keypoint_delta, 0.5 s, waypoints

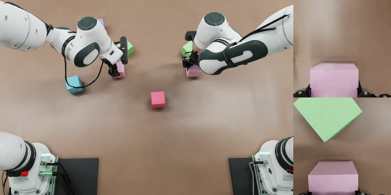R 220 982 517, -1 100 -1, 100 1 3, 55. L -154 989 519, 17 98 -1, 5 -2 -100, 59. Camera 1029, -1 94 35, 100 1 0

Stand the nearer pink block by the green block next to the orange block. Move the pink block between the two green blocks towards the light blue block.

R498511510544502502463499500 L502500500497502542503500463
